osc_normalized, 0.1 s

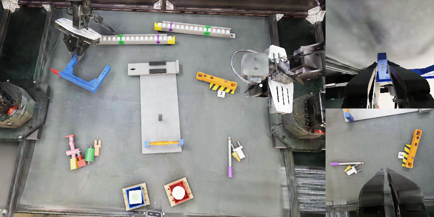R 11 -226 226, 1 39 -92, 100 0 1, 2. L 194 295 44, -52 24 -82, -41 -91 0, 14. Camera -209 -11 784, 29 0 -96, 3 -100 1

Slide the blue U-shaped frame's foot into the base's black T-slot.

[0.000, 0.000, 0.000, 0.000, 0.000, 0.000, 0.97, 0.002, -0.003, 0.000, 0.000, 0.000, 0.000, 1.00]
